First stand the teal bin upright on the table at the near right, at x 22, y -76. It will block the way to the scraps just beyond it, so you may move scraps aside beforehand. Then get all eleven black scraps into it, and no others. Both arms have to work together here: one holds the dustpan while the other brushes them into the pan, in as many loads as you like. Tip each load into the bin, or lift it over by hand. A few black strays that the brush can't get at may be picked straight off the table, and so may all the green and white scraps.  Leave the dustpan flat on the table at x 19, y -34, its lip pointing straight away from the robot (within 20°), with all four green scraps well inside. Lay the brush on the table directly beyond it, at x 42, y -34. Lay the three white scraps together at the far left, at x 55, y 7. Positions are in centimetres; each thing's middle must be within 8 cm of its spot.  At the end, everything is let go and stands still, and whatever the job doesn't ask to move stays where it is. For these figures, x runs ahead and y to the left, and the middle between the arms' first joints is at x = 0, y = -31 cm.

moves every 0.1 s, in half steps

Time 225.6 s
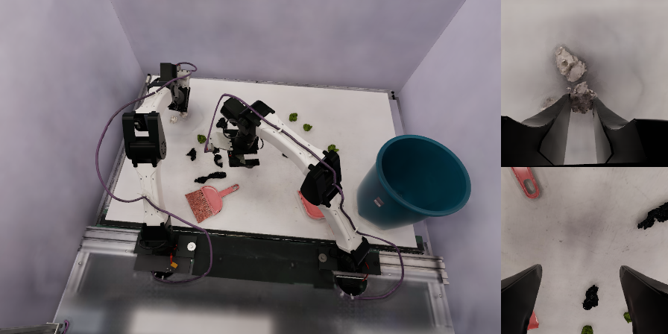C562 R495715367480598506484491598082 L431728440503580560599504490021

R497502482492492499500 L498514498
R497502482494492500500 L498514498
R497502482494492500500 L498514498
R497502482494492500500 L498514498
R497502482494492500500 L498514498
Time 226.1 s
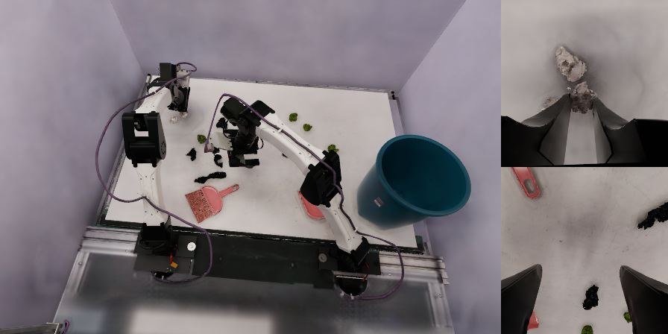C562 R495715367480598506484491598082 L431728440503580560599504489021

R497502482494492498500 L500514498
R497502482492492499500 L502514498
R497502482492492499500 L502512498
R497502482492492499500 L502514498
